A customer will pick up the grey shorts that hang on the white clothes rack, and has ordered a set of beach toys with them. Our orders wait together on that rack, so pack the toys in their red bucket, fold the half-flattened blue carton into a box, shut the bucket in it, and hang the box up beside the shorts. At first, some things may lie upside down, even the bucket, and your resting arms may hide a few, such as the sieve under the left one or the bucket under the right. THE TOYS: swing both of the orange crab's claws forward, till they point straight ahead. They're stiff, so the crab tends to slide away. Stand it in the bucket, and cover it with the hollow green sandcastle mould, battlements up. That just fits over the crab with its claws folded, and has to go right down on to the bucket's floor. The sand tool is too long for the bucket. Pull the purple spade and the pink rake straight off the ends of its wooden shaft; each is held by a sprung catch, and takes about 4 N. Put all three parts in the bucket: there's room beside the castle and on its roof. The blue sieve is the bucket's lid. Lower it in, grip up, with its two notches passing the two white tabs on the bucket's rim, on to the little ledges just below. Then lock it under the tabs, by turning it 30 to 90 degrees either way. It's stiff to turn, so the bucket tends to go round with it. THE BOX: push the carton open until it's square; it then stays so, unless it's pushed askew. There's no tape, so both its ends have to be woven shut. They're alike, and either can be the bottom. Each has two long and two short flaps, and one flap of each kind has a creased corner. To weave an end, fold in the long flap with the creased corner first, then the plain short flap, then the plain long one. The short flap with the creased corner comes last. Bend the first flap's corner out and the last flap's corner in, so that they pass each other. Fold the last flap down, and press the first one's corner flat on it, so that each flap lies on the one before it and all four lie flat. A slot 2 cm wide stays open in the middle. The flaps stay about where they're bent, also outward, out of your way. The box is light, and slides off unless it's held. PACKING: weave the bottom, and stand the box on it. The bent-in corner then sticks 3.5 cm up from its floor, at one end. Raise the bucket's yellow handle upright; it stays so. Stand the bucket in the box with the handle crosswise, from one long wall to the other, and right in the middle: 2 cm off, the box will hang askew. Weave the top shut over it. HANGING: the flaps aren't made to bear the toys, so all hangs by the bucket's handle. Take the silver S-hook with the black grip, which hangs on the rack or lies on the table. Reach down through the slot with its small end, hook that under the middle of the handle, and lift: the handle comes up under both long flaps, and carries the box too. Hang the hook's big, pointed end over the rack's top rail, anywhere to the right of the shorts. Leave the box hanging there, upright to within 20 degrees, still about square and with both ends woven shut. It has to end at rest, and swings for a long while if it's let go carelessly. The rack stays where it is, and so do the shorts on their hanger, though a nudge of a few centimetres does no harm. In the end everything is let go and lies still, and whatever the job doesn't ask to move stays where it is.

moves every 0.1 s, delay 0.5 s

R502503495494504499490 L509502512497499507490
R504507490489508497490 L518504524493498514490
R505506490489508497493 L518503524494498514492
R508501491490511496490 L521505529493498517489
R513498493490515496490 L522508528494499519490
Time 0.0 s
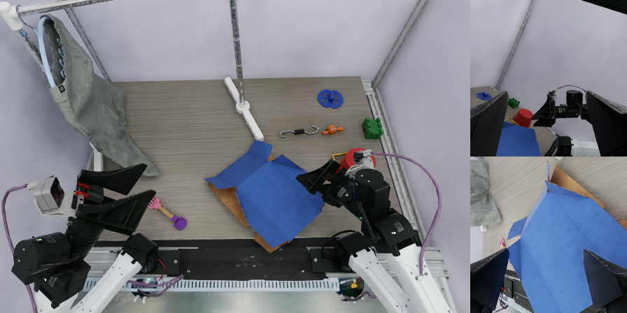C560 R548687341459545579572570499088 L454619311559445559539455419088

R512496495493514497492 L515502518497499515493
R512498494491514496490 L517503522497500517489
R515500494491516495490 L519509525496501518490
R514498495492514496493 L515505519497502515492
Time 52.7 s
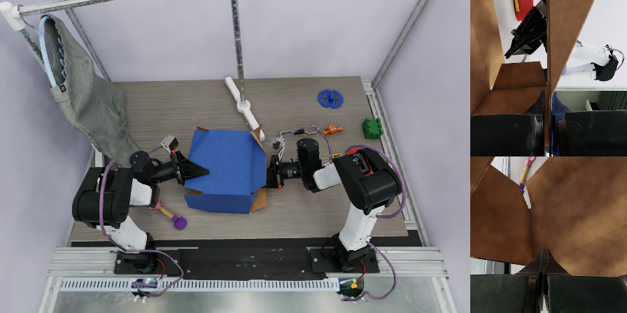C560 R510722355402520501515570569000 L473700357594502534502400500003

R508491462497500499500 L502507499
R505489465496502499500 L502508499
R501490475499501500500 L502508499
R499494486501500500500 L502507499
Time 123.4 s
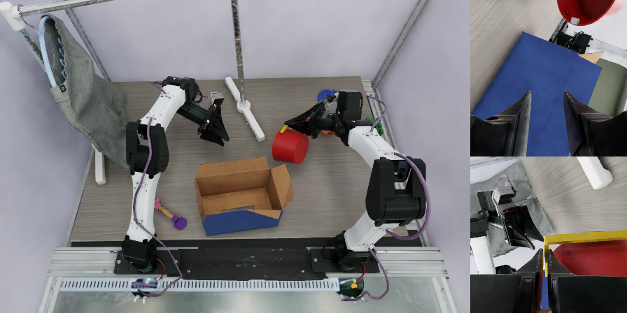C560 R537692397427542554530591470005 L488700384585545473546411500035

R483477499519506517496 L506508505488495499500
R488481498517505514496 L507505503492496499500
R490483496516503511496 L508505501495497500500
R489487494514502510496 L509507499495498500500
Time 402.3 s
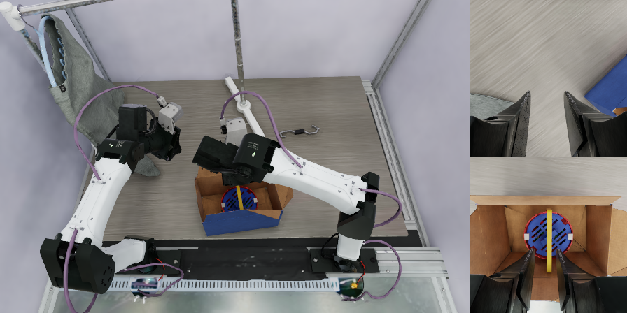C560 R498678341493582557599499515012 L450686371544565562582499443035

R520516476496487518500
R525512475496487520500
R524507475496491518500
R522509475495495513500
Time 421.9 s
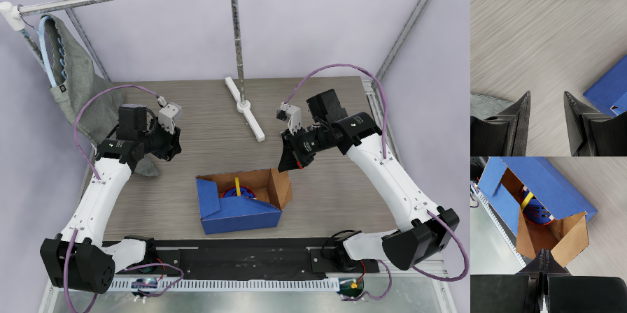C560 R527676346430570511556545570000 L450686371544565562582499443035

R517524485503491508500
R504532495501495504500
R490530500500496502500
R485531508
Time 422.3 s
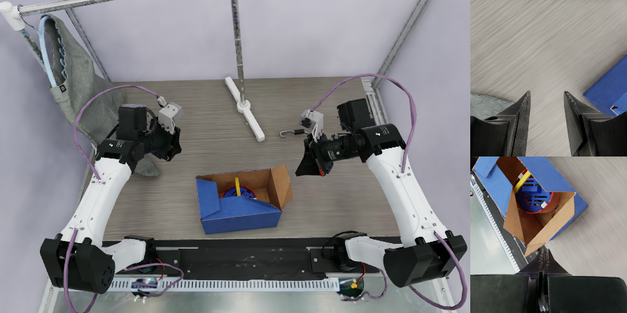C560 R538677343424563515549541577000 L450686371544565562582499443035

R484532513501500501500
R485529512
R489515508500500501500
R494501506501500502500
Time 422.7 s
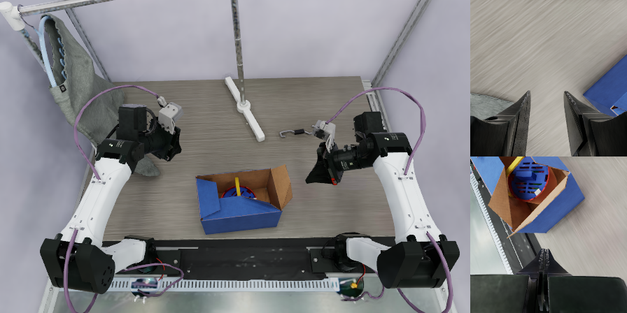C560 R545685341421559513544541580000 L450686371544565562582499443035

R490491504500501501500
R484486503499502500500
R477482500
R475480501499503500500
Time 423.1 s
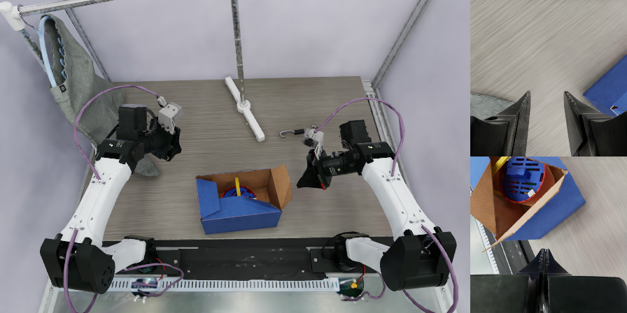C560 R541695343419558511540540582000 L450686371544565562582499443035

R475483501499504500500
R475488500498505499500
R474493501498505499500
R473496501498505499500
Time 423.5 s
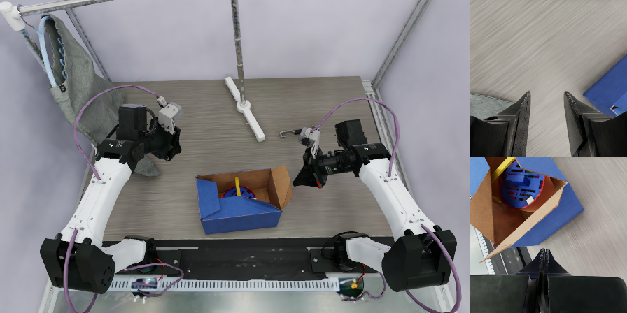C560 R537694344419557511539539583000 L450686371544565562582499443035

R481496502499504500500
R490495501499502501500
R508491501503500498500
R521487499506498495500
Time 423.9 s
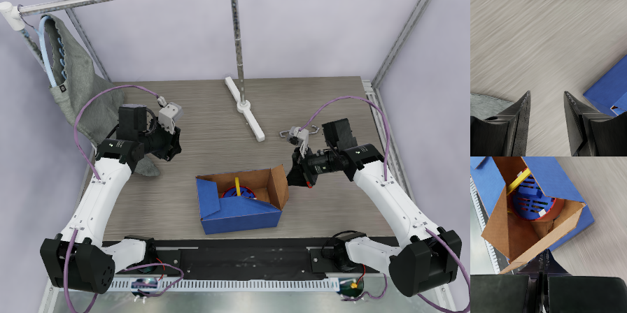C560 R530692342419557510538540583000 L450686371544565562582499443035

R527484497512496489500
R529481497517495484500
R525483491519493481500
R524488487518493480500
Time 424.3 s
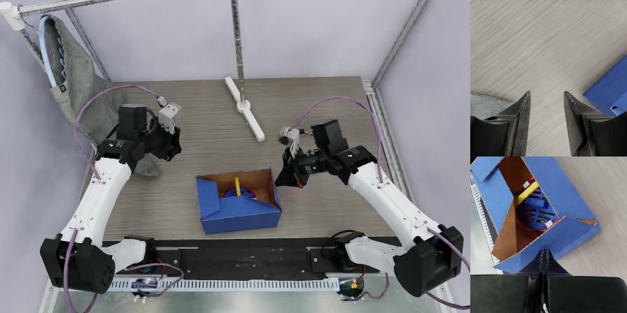C560 R524691342419557510538540583000 L450686371544565562582499443035

R518495481514495480500
R513500477512498480500
R506500479514499481500
R503499484516500483500
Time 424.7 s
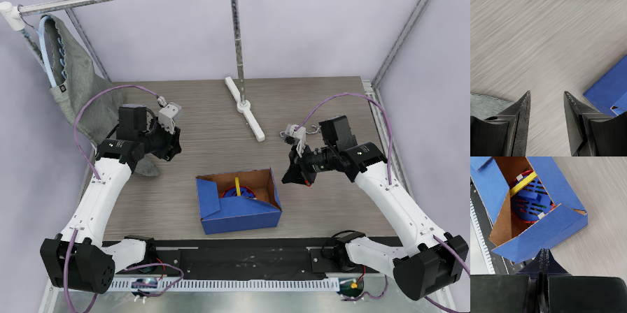C560 R530686343422561515538527588000 L450686371544565562582499443035

R505500493512503487500
R505503498508505489500
R505505501505506492500
R503506499504505493500
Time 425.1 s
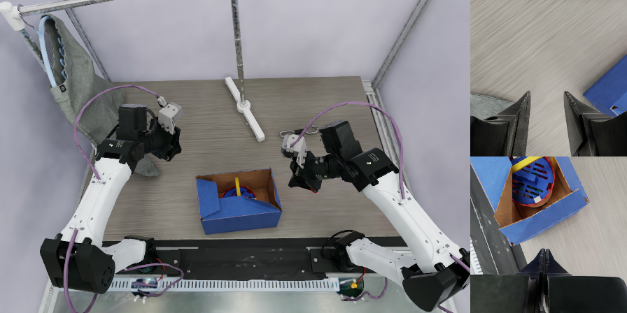C560 R533684335432570520531503595000 L450686371544565562582499443035

R501505496503503494500
R500505496503503495500
R500505497503503496500
R500505497502503496500
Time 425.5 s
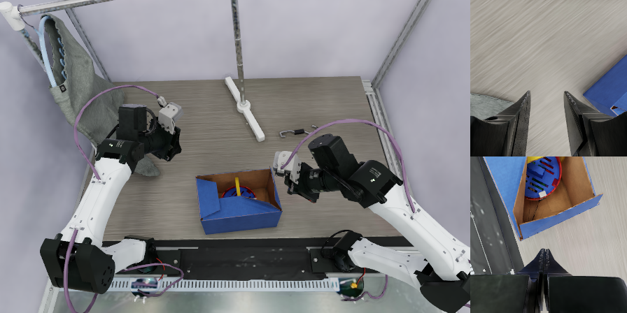C560 R532683332437573525526490596000 L450686371544565562582499443035

R501503500502504497500
R501501503501505498500
R502501504501505499500
R502501504501505499500
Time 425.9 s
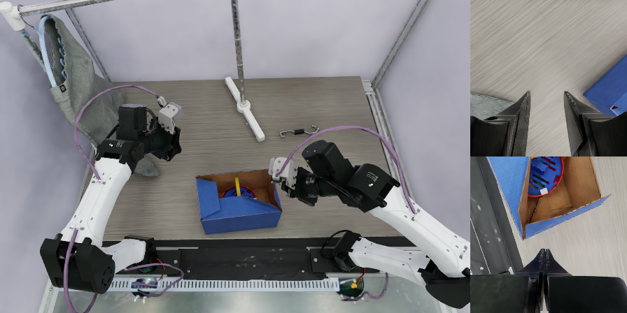C560 R531684329440576526523486596000 L450686371544565562582499443035

R502501504501504499500
R502501504501504499500
R502501503501504499500
R502501503501504499500
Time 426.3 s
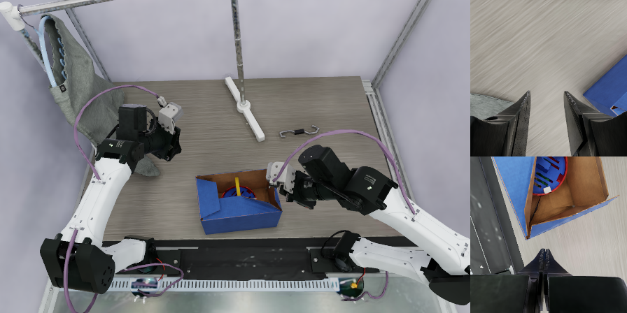C560 R530685328441576526523485596000 L450686371544565562582499443035

R502501503501504499500
R502501503501503499500
R501501503501503499500
R501501503500503499500
R501501502
R501501502
